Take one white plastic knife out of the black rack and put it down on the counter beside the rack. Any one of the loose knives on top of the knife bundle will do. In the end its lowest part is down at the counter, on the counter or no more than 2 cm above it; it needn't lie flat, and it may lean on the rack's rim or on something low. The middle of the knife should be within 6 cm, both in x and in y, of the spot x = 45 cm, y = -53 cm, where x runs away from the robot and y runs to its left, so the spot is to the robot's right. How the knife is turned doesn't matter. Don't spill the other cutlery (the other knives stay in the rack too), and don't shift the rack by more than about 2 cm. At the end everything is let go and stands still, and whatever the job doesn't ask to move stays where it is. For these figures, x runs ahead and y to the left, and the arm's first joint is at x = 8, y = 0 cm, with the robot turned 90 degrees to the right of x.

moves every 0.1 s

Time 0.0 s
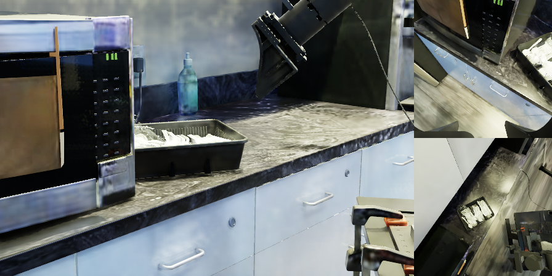C513 R523538505425566510513499599074

R497504514500505500492
R495509529500511499492
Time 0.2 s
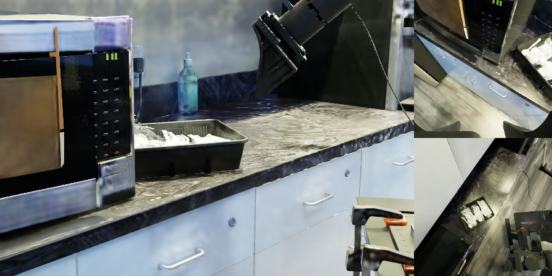C513 R523538507425565512515499599066

R492513541499516499500
R490519545499517497495
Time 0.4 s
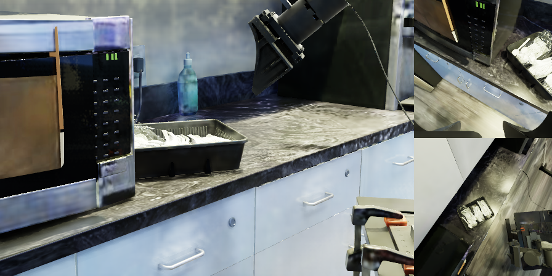C513 R522538513426565518523499597063

R488523545499518496491
R488524544499518496500
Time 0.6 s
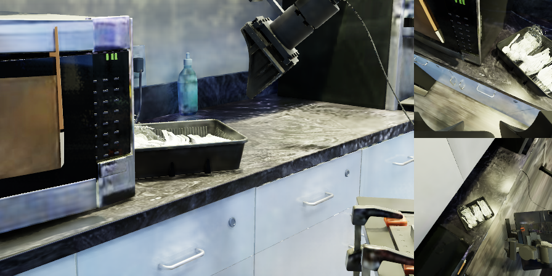C513 R521540519428566522529499596056

R488521545499519498494
R488518546499520499491
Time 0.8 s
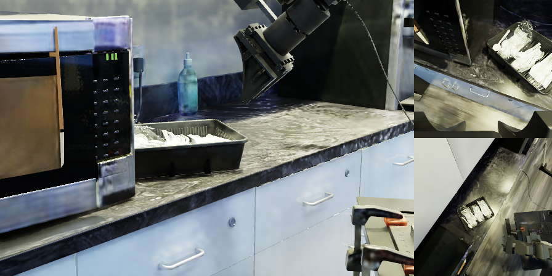C513 R520544527432568529539499592050

R488517547499520499500
R487517548499520499494
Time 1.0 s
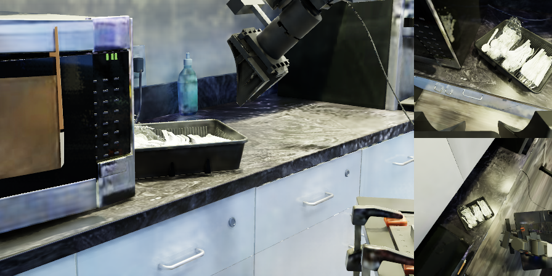C513 R518546534436568535548499588048

R488517548499520499491
R489518547499520499500
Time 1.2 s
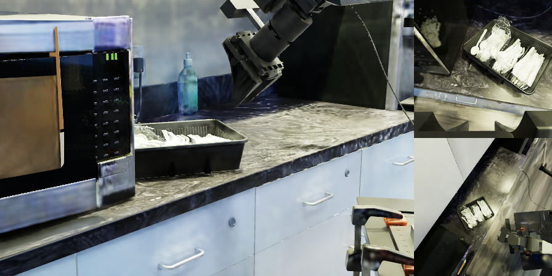C513 R516548541440568541556499583042

R489519547499520498494
R490520547499520498491
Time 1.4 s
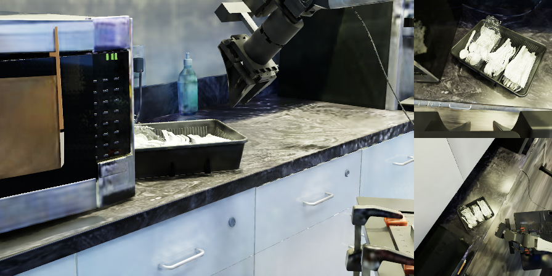C513 R515550548444569546563499578034

R490521547499521498500
R492522547499521498496
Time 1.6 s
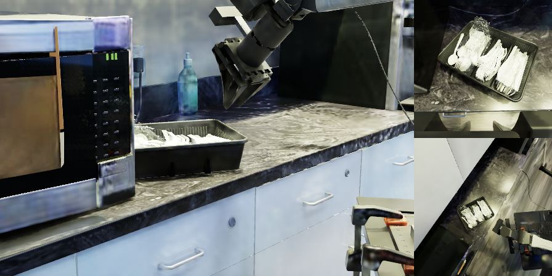C513 R513552553448569550568499573036

R492523547499521498494
R492523547499521498500
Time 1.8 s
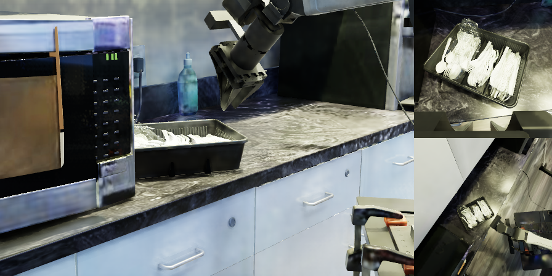C513 R512554560453569554575499566028

R493524547499521498500
R494525546499521497500
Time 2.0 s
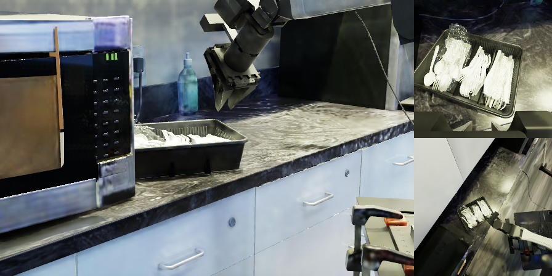C513 R510556568458569559581499559030

R497526542498520496500
R501524529497516495500
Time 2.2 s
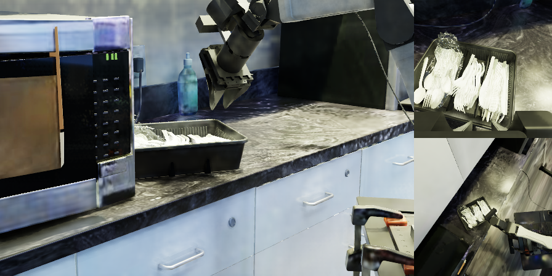C513 R507557576462567564586499552030

R505526522496514494500
R508527517495512493500
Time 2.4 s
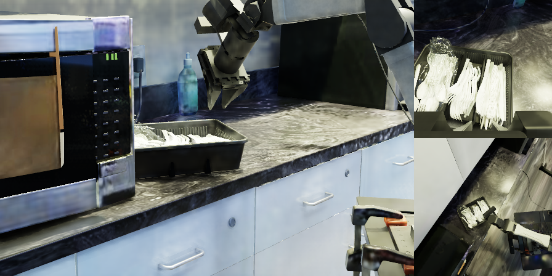C513 R506557581466567566589500545030

R507527517495512493500
R508529515495511493500
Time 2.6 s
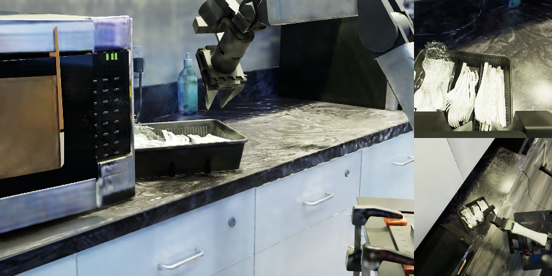C513 R505558583468567568591500542030

R510529511495510493500
R510528508495508493500
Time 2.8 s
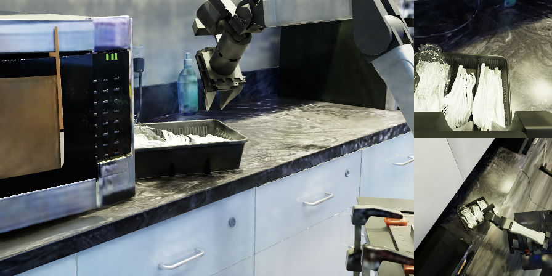C513 R505559586472567569593500538030

R509526507495507493500
R508525507495507493500
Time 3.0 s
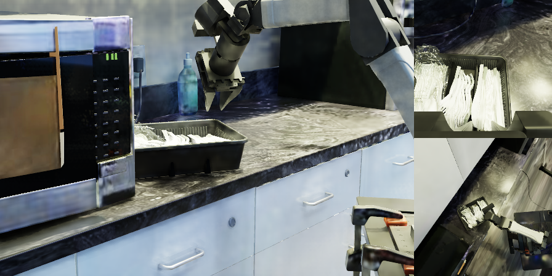C513 R504559587473567569593500536030

R508526507495507493500
R508527507495507493500
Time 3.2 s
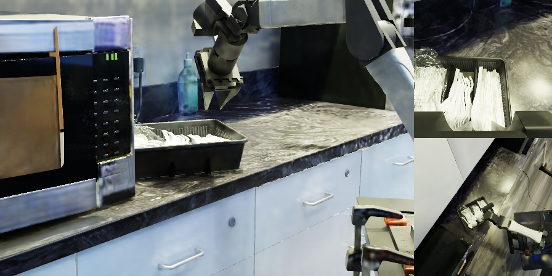C513 R504559589474567570594500535030

R510527504495505493500
R510526501495504493500
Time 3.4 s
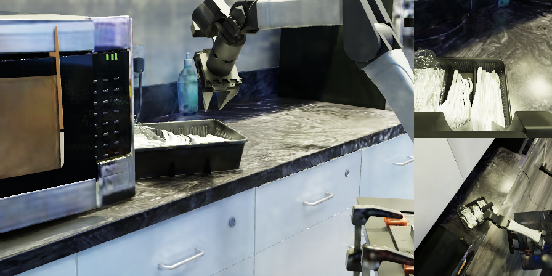C513 R504560590476567570594500533030

R511525499495503493500
R510524498495503493500
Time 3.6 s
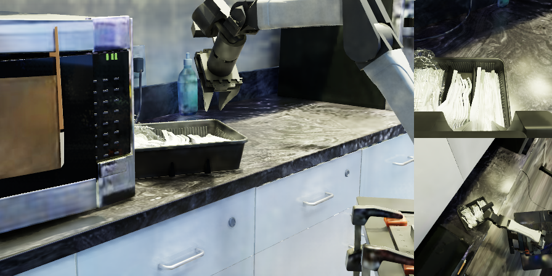C513 R504560590476567570595500533030

R509524498495503493500
R509524498495503493500
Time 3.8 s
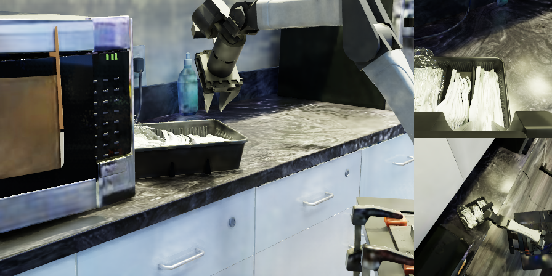C513 R505561590477568569595499532030

R508522498496503494500
R507516499497502496500
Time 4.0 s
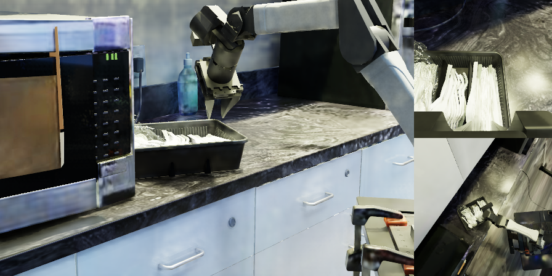C513 R505564590480570568595497531030

R504507499
hold
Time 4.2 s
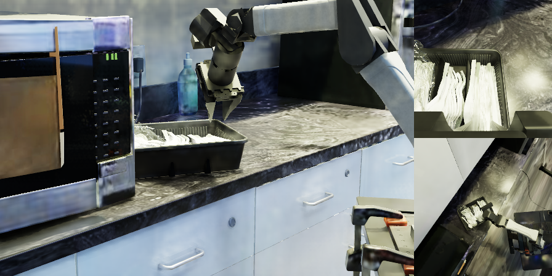C513 R506566590482571568595496530030

hold
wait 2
R498503514502499500500
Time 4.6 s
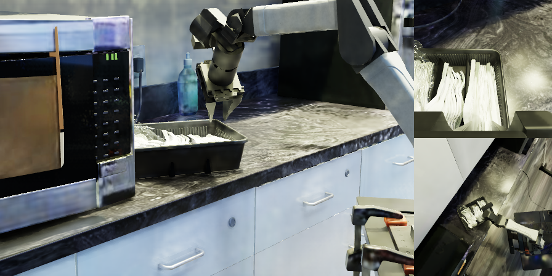C513 R507566590482571568595496530030

R495504529505499502500
R494503532506499502500
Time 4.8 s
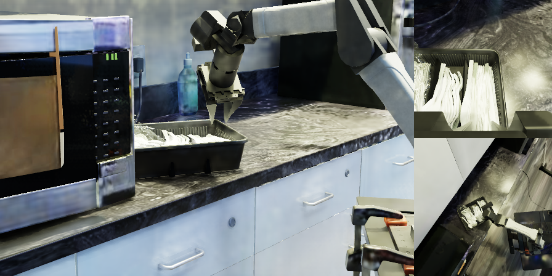C513 R508568592484571568596495529030

R490502541508498504500
R485497545511497505500
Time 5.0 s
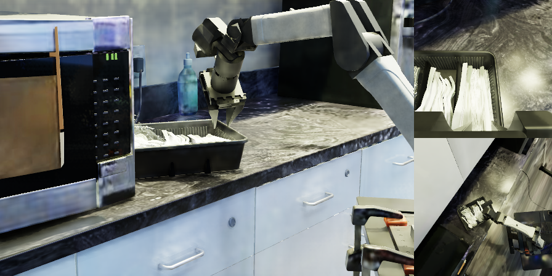C513 R509571598485571569596493528030

R482491539511496507500
R480493541512495507500
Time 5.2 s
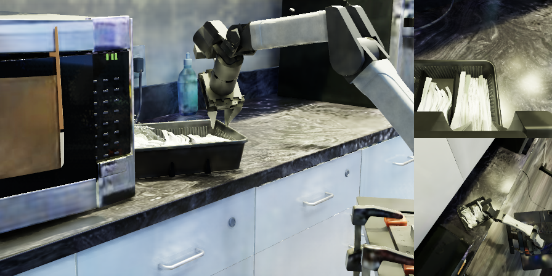C513 R508572603484568572596494527030

R481496542512495507500
R480495538511495507500
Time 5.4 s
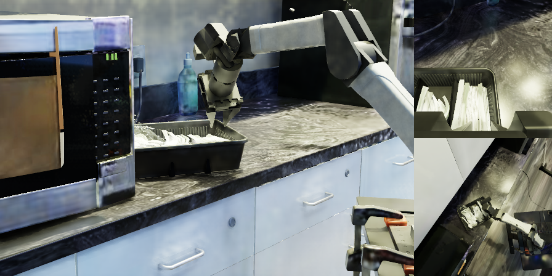C513 R507574608483565574596494527030

R482501534510495506500
R483503529508495506500
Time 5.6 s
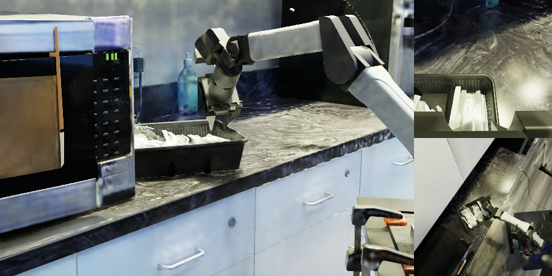C513 R507576613483563576596493527030

R481501526508495506500
R481500523507495506500
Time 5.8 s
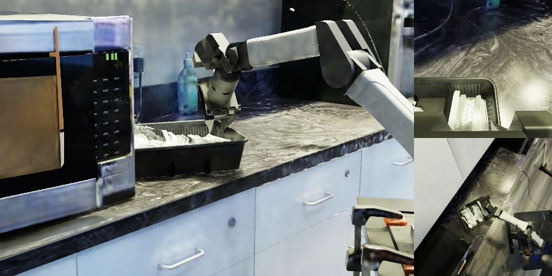C513 R505578615482561577596494528030

R484496519506495505500
R487497514505495504500
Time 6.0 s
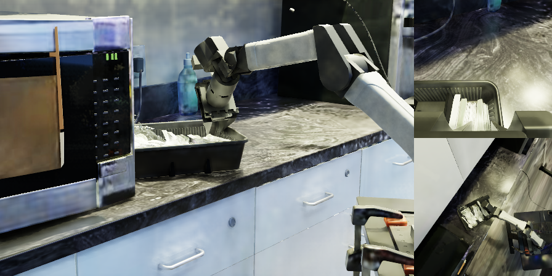C513 R504579617481560578596494528030

R489498510504496503500
R490500508503496503500
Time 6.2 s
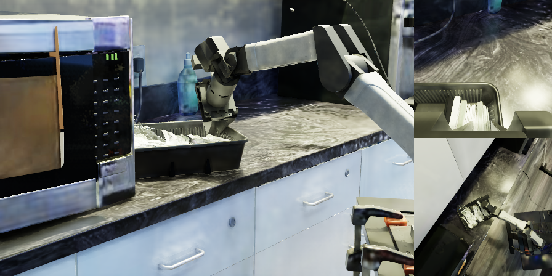C513 R504579618480559578596494528030

R490504506502496502500
R491506506501496502500
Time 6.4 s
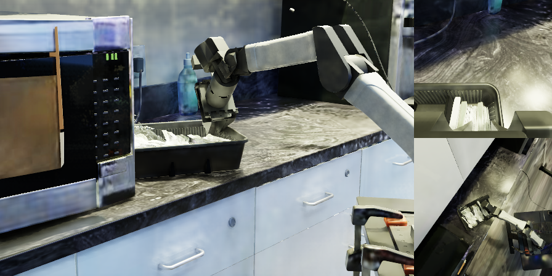C513 R504579618480559578596495528030

R491507505501496501500
R492508504500496501500
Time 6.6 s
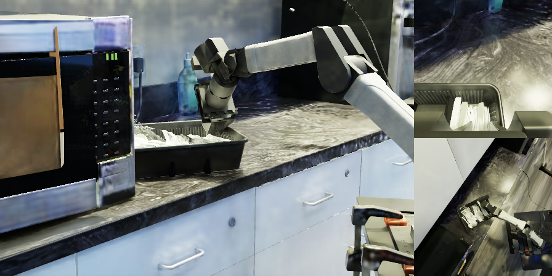C513 R504580618480559578596495529030

R493508504500497501500
R493508504500497500500
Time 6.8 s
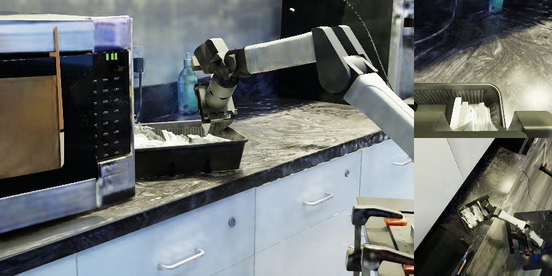C513 R503580618480559578596495529030

R494507504500497500500
R494507504500497500500
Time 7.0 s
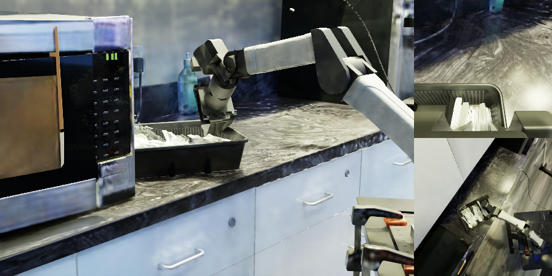C513 R503581619479559578596495529030

R495506503500497500500
R495506503500497500500
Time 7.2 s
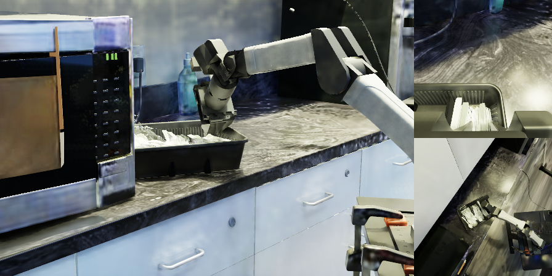C513 R503581619479559578596495529030

R495506503500497500500
R496505502
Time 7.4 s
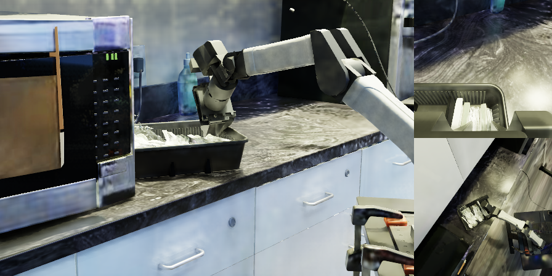C513 R502581619479559578595495530029

R497503502
R499502501
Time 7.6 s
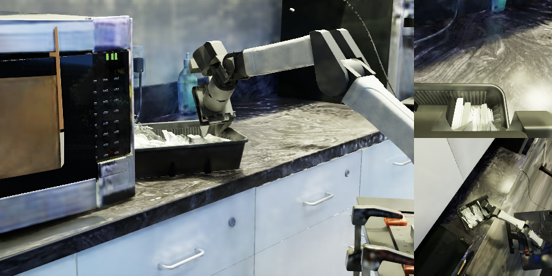C513 R502582619478559578595495530029

R499502501
hold
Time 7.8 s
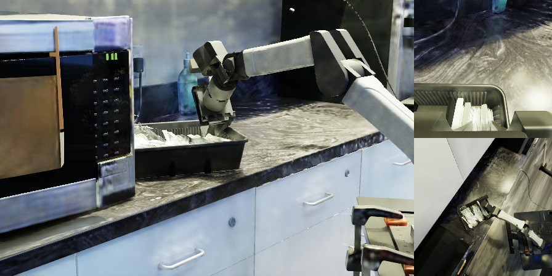C513 R502582619478559578595495531029

hold
hold
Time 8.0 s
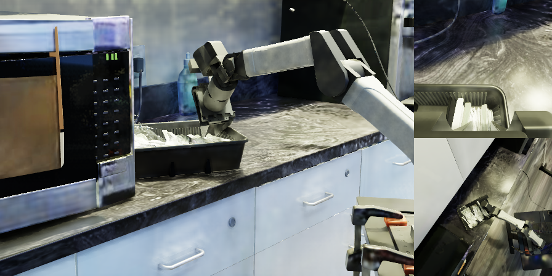C513 R502582619478558578595495531029

hold
R501501500500500500470
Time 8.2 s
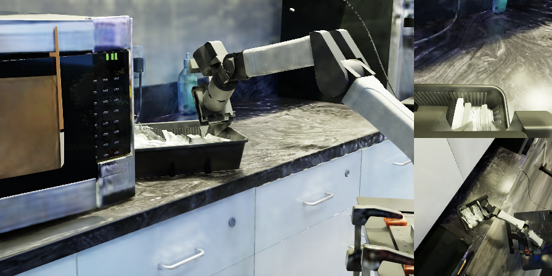C513 R502582619477558578595495531023

R501501500500500500470
R501501499500500500484
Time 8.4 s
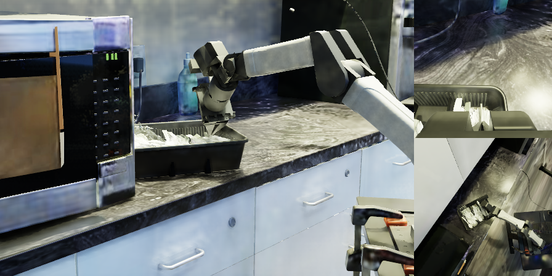C513 R502582620477558578595495532001

R500501498
R499501497
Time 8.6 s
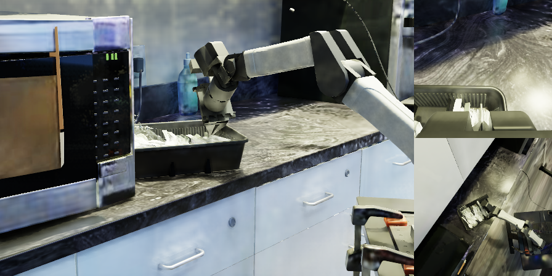C513 R502582620477558578595496531001

R500501496
R500495496
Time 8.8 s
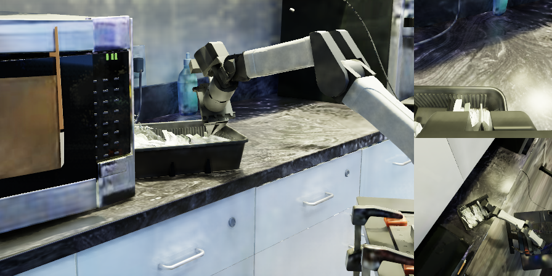C513 R502582621476558578595496531001

R500489496500500500499
R501478497502500501499
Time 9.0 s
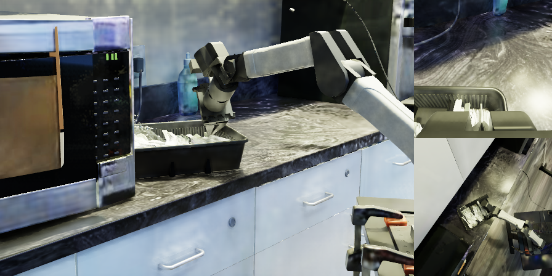C513 R502582621476557578595496531001

R502467498503501503499
R502454498505501504499
R502442498507501505499
R502442497506501505499
R503443498506501505499
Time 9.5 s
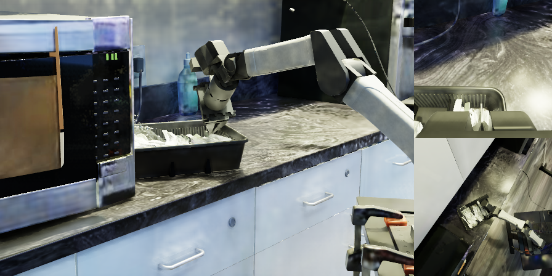C513 R502581620477558578595496531001

R502446499506501506499
R501449500507501506499
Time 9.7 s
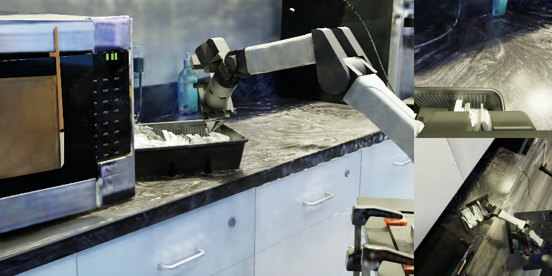C513 R502580620476557578595496531001

R501452500506501505499
R500454500506501505499
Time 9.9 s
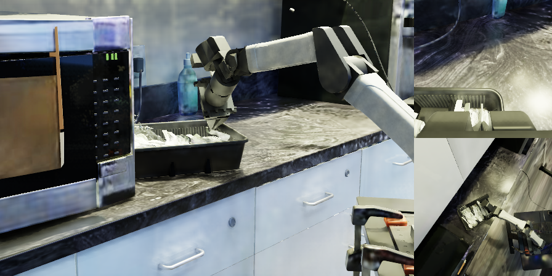C513 R502578620476557579595496531001

R500456501506501505499
R500463501505501504499
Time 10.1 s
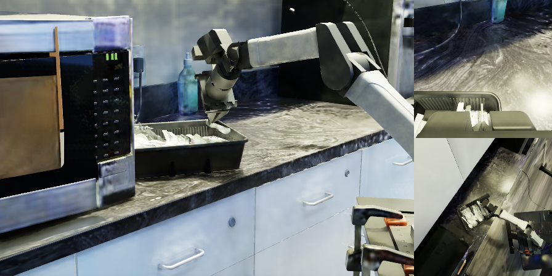C513 R502572620475555580595498531001

R499474501504501503499
R499489501
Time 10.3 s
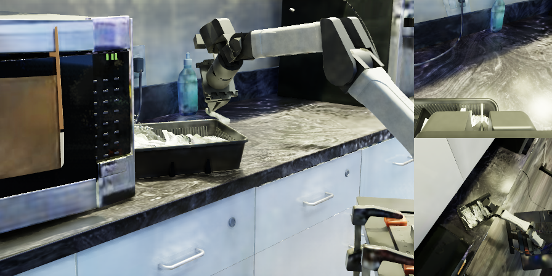C513 R502566620474551582595499531001

R500502500
R500508500
